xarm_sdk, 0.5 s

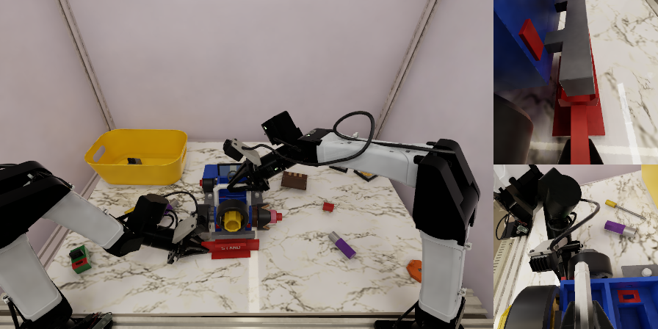R 284 33 195, -16 85 -50, 97 4 -24, 12. L 209 114 22, 6 -86 -50, -100 -7 0, 11. Camera -161 -1 647, 76 0 -65, 0 -100 1
right.set_servo_cartesian([283.6, 32.9, 195.0, -154.3, -56.5, 70.4])
right.set_gripper_position(110)
left.set_servo_cartesian([208.6, 113.9, 21.6, 179.9, -59.8, -86.1])
left.set_gripper_position(98)

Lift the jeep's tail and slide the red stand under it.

right.set_servo_cartesian([274.0, 31.3, 178.1, -162.6, -58.2, 77.0])
right.set_gripper_position(0)
left.set_gripper_position(0)
